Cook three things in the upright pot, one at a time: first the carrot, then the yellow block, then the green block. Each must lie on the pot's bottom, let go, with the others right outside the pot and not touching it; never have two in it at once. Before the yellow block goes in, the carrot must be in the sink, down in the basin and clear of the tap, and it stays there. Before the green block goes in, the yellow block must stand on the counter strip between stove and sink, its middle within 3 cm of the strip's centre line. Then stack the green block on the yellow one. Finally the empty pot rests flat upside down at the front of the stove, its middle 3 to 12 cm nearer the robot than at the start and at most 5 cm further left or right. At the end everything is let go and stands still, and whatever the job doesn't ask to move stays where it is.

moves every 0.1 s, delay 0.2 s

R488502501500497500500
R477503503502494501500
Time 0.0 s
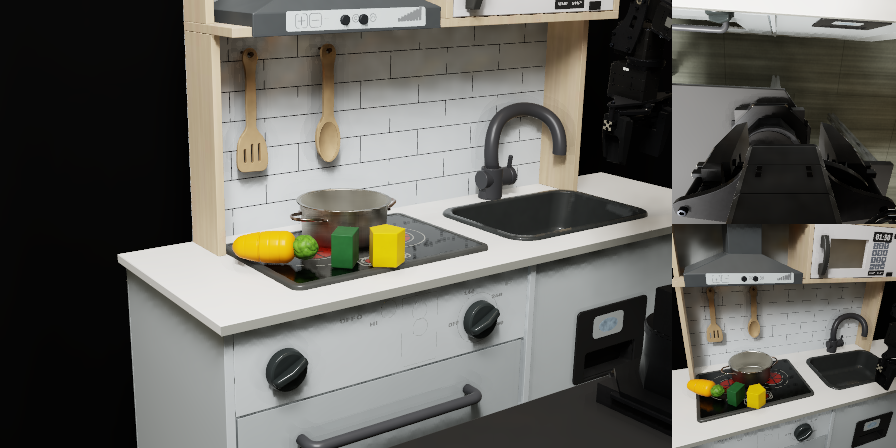C516 R579554515497599510420503440056

R469505502501490501500
R465505503501490502500
R464506504501490502500
R464506503501490502500
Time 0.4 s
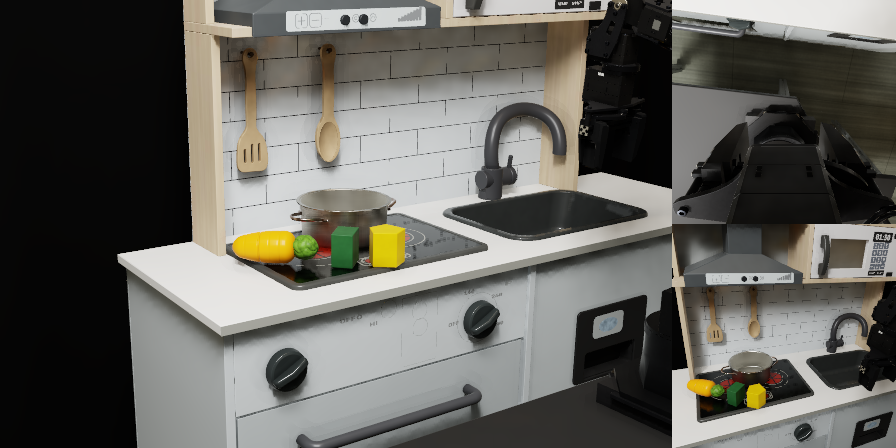C516 R571556514495599509425502433056

R464504503502490502500
R464505503502490502500
R464505503501491502500
R464505503501492502500
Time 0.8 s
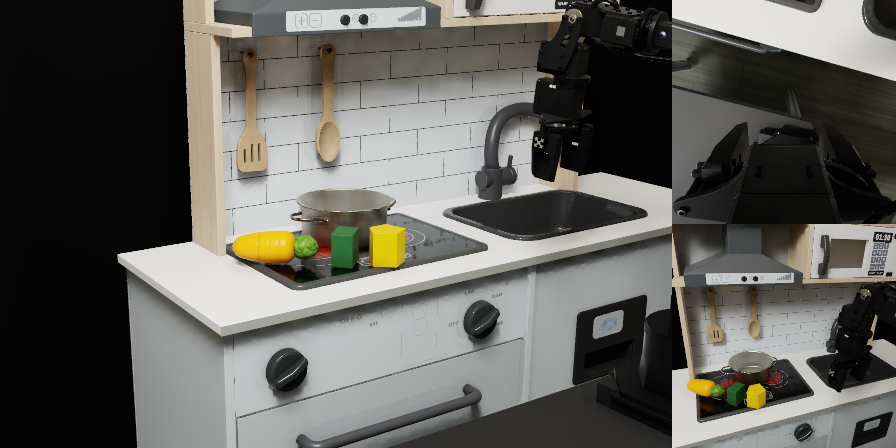C516 R557559515492599508436501423056

R463505502501491502500
R463505502501491502500
R463505502502491502500
R463505502501491503500
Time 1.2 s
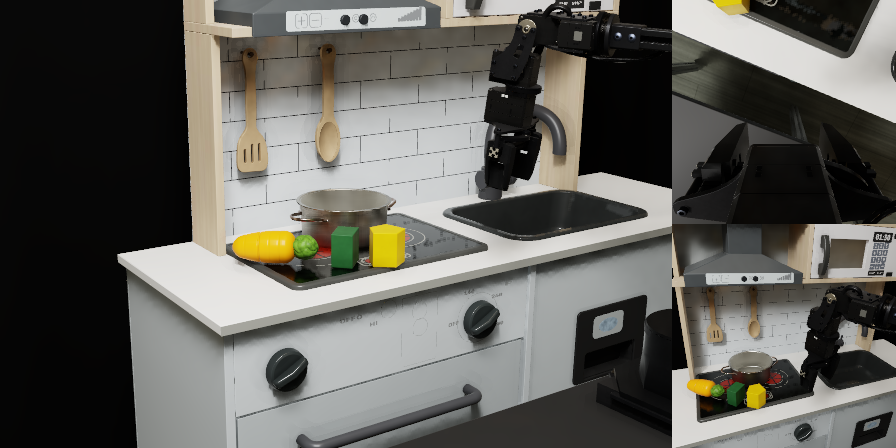C516 R542562516489599507447501415056

R462505502501490503500
R463506502501491503500
R462506501501491503500
R462506501500491502500
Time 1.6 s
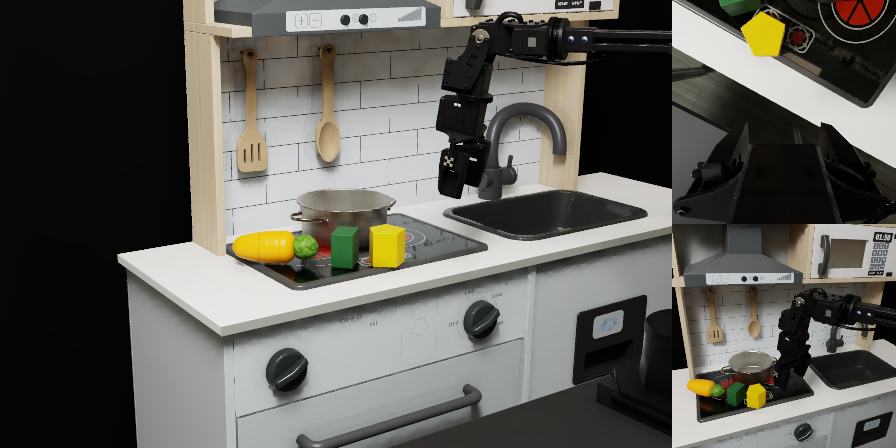C516 R530564516487599507457501410056

R462507501500491502500
R462507501500491503500
R463506501500491503500
R462506501500491503500
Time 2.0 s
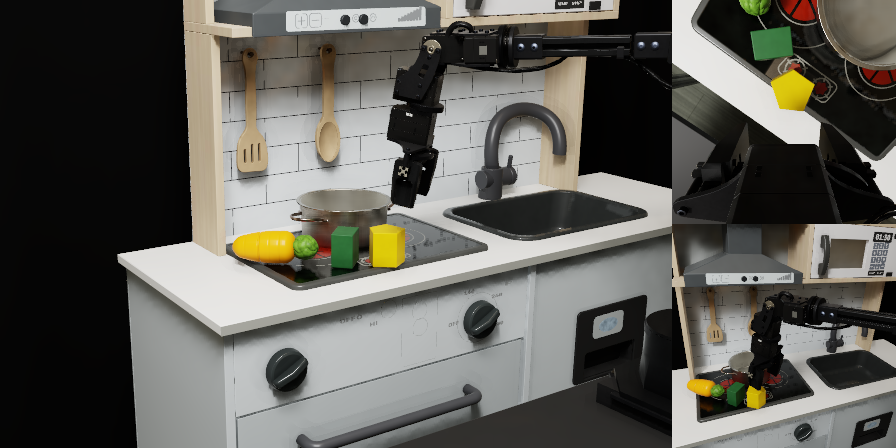C516 R516567517484599506469500405056

R462506500500491503500
R463507500501491503500
R463507501501491503500
R464507501500491503500
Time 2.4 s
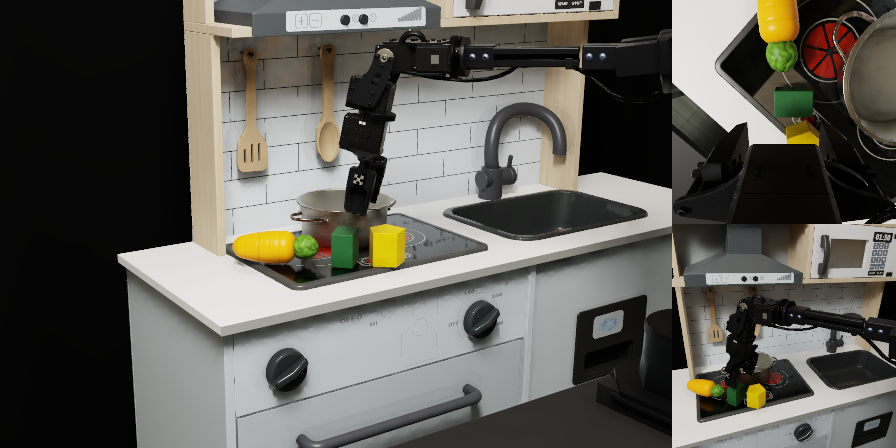C516 R501570517481598503483500401056

R476506500500495501500
R480504500500496501500
R479502500500495502500
R480503500500495502500
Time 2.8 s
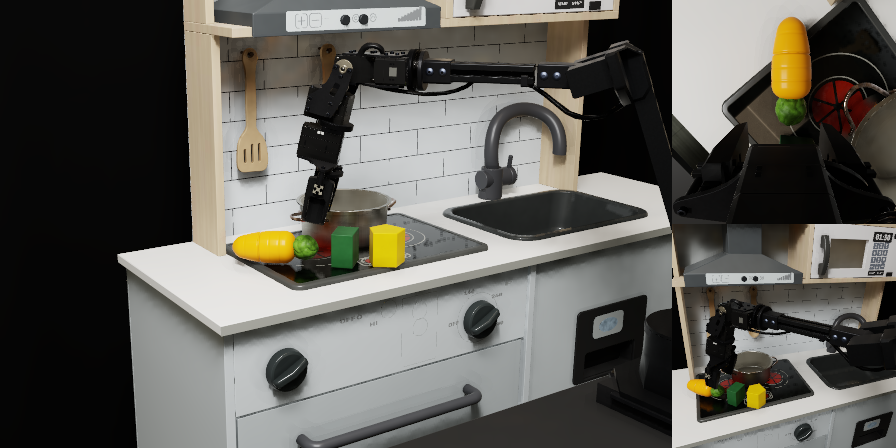C516 R490572518477597502493501400056

R485503499499496501500
R487501500
R488500500500498501500
R490500499500497501500
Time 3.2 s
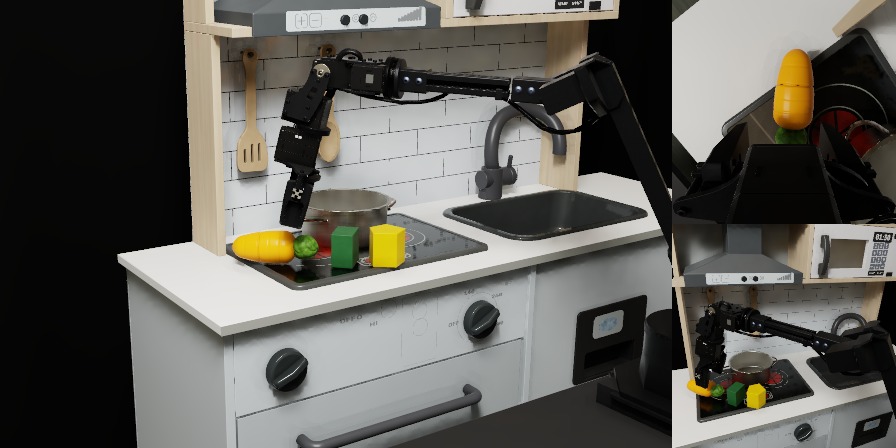C516 R484573518476597501498500400056

R491501498
R490500499500498502500
R490500499
R492500499500498501500
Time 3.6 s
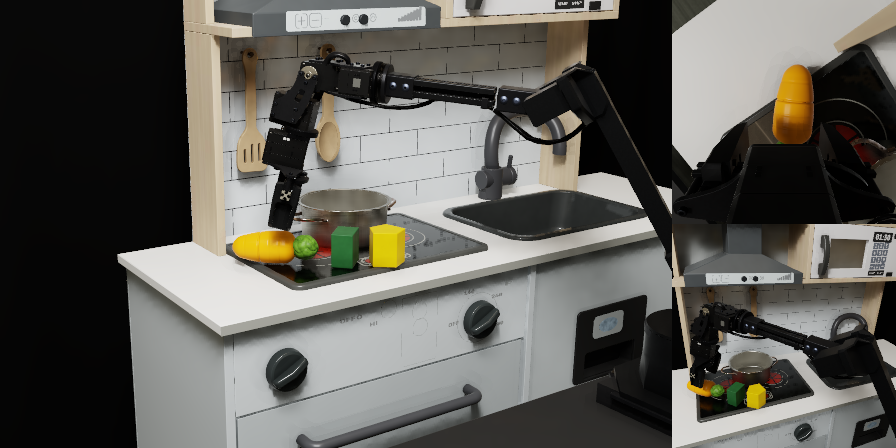C516 R481574518476597500501500400056

R496499499
R497498499
R498498499
R498497498
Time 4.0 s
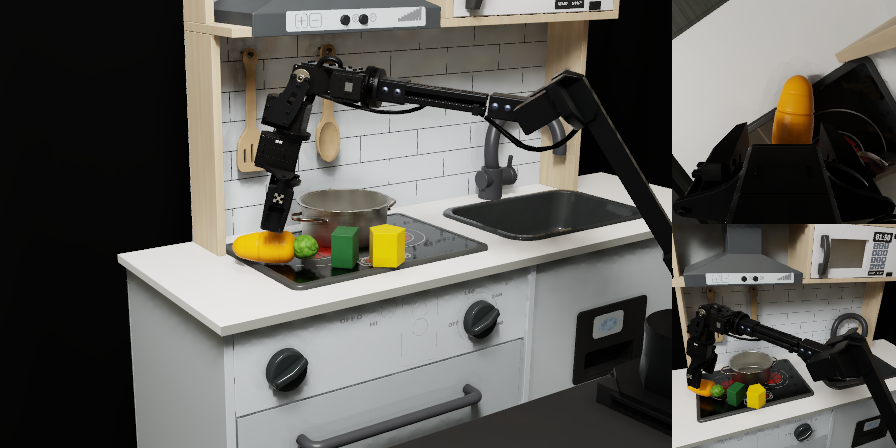C516 R479574518476597500503500400056

R498497498
R498497499
R499498499
hold
hold
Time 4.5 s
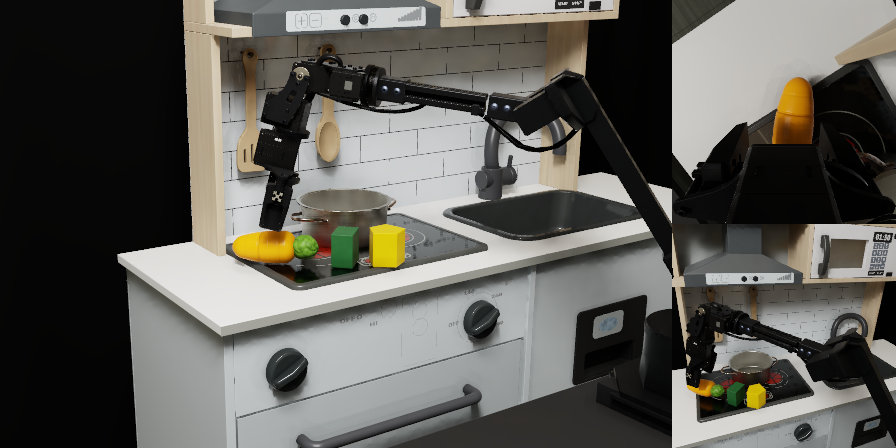C516 R478574518475597500503501400056

hold
R502505505
R505510511500501500500
R505517510
R503520508
R503519506
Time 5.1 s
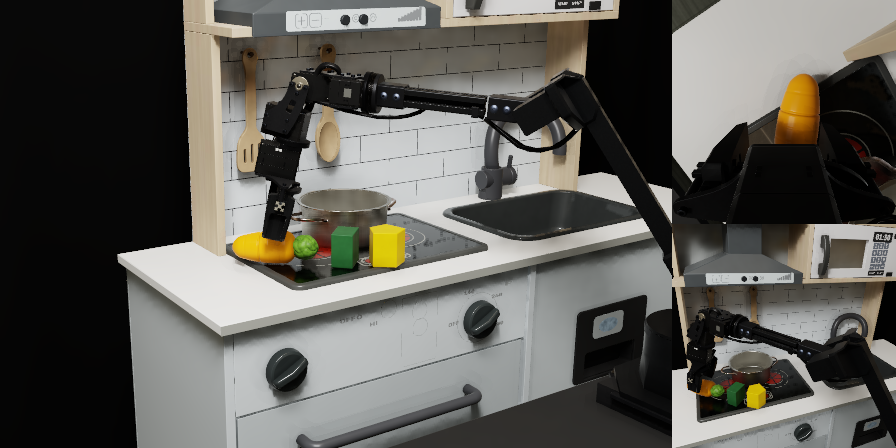C516 R479578518477597498505499400056

R502516505
R501509504500501501460
R501502504500501501460
R501500505500501501460
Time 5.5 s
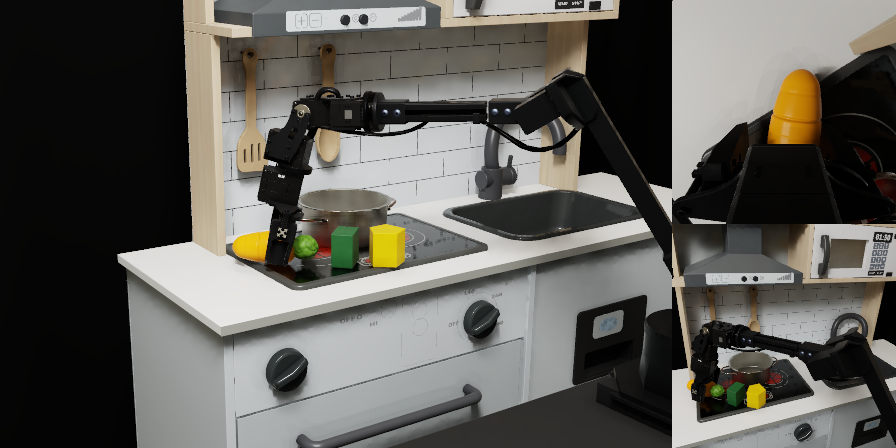C516 R480585519477597498504499400049

R501499504500501501464
R501500504500501501464
R502500504500501501464
R502487502
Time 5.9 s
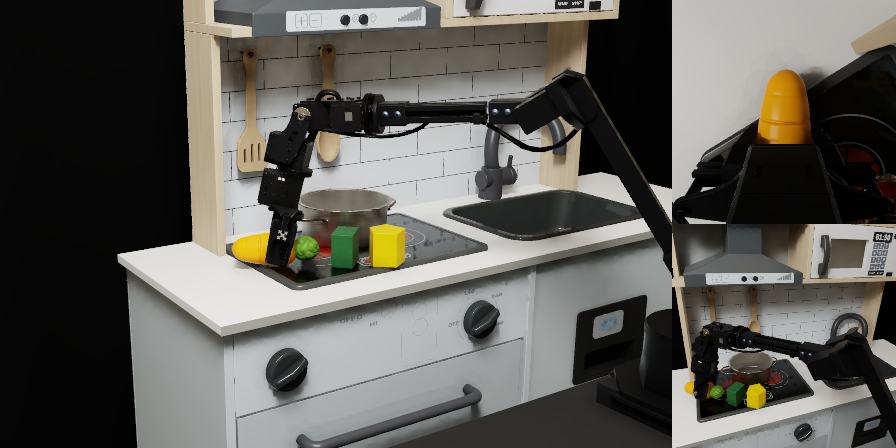C516 R480585519477597498504499400036

R503474501
R513460503501504503490
R523450506502509506490
R529457511502510506490
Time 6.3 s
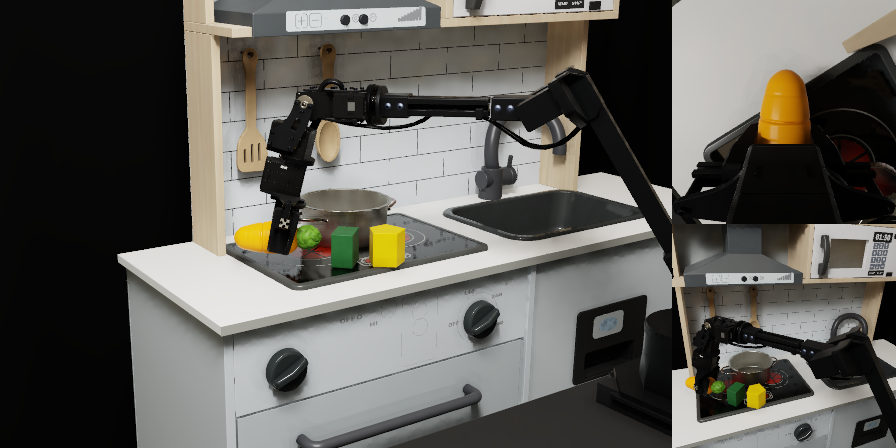C516 R481580520476597498503499400036

R530468516502509505490
R528481521501508505490
R526488526501508505490
R522496529501508505490
